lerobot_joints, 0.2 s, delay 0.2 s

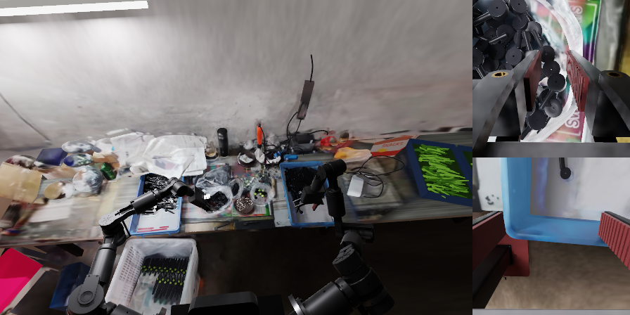R joints -69 61 125 -111 45 142 15, 450 -429 146, 2 1 -100, 2 -100 -1, 86. L joints 16 66 -21 -60 -95 57 35, 575 70 39, 5 -47 -88, -100 -9 0, 26. Camera -100 -36 1290, 64 -4 -77, -9 -100 -2
{"right_j1.pos": -68.6, "right_j2.pos": 60.9, "right_j3.pos": 125.1, "right_j4.pos": -110.8, "right_j5.pos": 44.6, "right_j6.pos": 141.7, "right_j7.pos": 15.0, "right_grip.pos": 100, "left_j1.pos": 16.2, "left_j2.pos": 65.7, "left_j3.pos": -21.5, "left_j4.pos": -59.9, "left_j5.pos": -95.4, "left_j6.pos": 56.9, "left_j7.pos": 35.4, "left_grip.pos": 31}

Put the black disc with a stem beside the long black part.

{"right_j1.pos": -69.1, "right_j2.pos": 60.9, "right_j3.pos": 125.6, "right_j4.pos": -111.2, "right_j5.pos": 44.8, "right_j6.pos": 141.8, "right_j7.pos": 14.9, "right_grip.pos": 100, "left_j1.pos": 17.0, "left_j2.pos": 66.9, "left_j3.pos": -21.3, "left_j4.pos": -57.5, "left_j5.pos": -95.7, "left_j6.pos": 56.1, "left_j7.pos": 37.0, "left_grip.pos": 30}
